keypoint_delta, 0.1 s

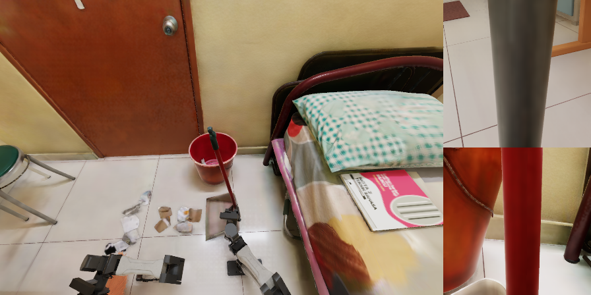R 80 1035 383, 16 2 99, 97 -20 -15, 17. L -537 996 -73, -28 21 -93, -95 10 31, 15. Camera 1209, 0 78 63, 100 0 0

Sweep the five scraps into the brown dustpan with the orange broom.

R500500500516496498484503503 L507482522469501520437506522
